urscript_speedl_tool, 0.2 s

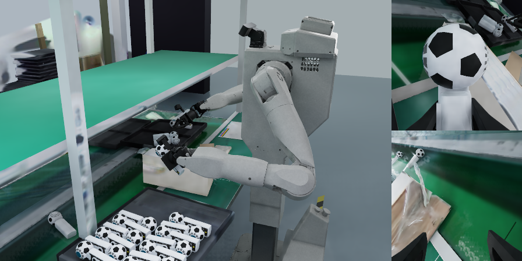R -116 714 2007, -71 39 -59, -35 52 78, 58. L -117 660 1457, -34 41 85, 74 -44 51, 29. Camera 903, 0 34 94, 100 0 0

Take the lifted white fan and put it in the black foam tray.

speedl(in_tool([-0.041, -0.112, -0.018, 0.28, 0.23, 0.12]), a=5) # right
rq_move(89) # right
speedl(in_tool([0.023, 0.110, 0.086, -0.32, 0.17, -0.09]), a=5) # left
rq_move(255) # left
